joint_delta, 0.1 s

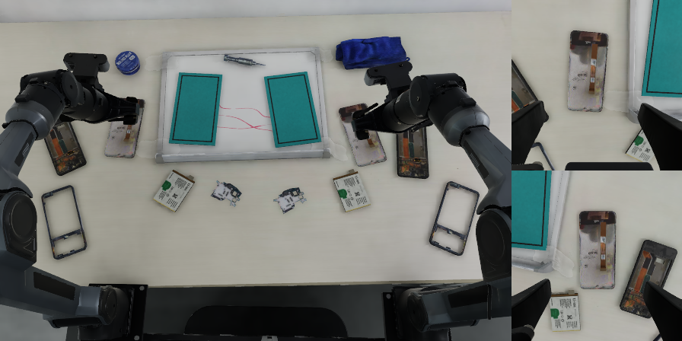R joints 7 98 -63 3 46 -9, 357 -250 119, 24 4 -97, 21 -98 1, 100. L joints 4 101 -66 -4 46 5, 377 316 119, 23 0 -97, -5 -100 -1, 100. Camera -2 1 847, 33 1 -94, 1 -100 -1

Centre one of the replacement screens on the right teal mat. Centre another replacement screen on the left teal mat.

R502559460497523490500 L505552464504520502500
